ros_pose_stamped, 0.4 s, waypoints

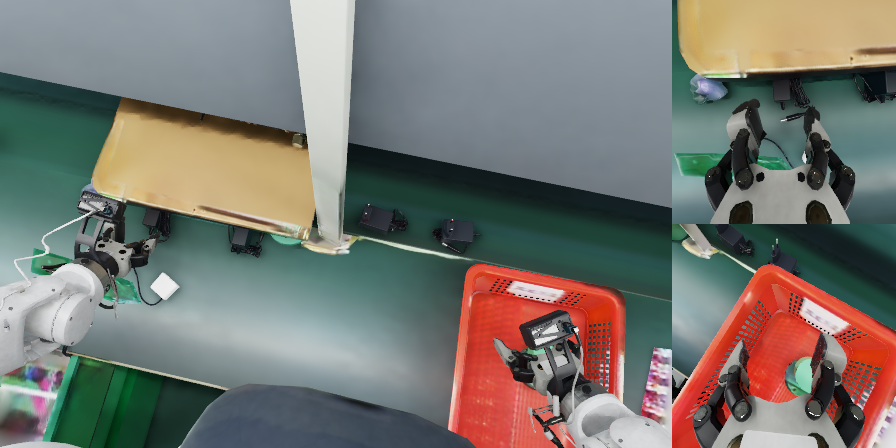R 317 -295 129, 62 41 -67, 55 -84 -1, 89. L 349 412 70, 69 -5 -72, -6 -100 1, 56. Camera 204 -1 1004, 25 6 -97, 22 -98 0
right_pose: {position: {x: 0.3168, y: -0.2951, z: 0.1294}, orientation: {x: -0.877, y: -0.259, z: -0.388, w: 0.120}}
right_gripper: {position: 0.0892}
left_pose: {position: {x: 0.3495, y: 0.4123, z: 0.0697}, orientation: {x: 0.927, y: -0.024, z: 0.375, w: 0.017}}
left_gripper: {position: 0.0561}

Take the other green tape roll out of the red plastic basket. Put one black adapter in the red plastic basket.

right_pose: {position: {x: 0.2946, y: -0.3727, z: 0.0989}, orientation: {x: -0.915, y: -0.099, z: -0.389, w: 0.040}}
right_gripper: {position: 0.0881}
left_pose: {position: {x: 0.3540, y: 0.4106, z: 0.0725}, orientation: {x: 0.926, y: -0.032, z: 0.376, w: 0.013}}
left_gripper: {position: 0.0557}
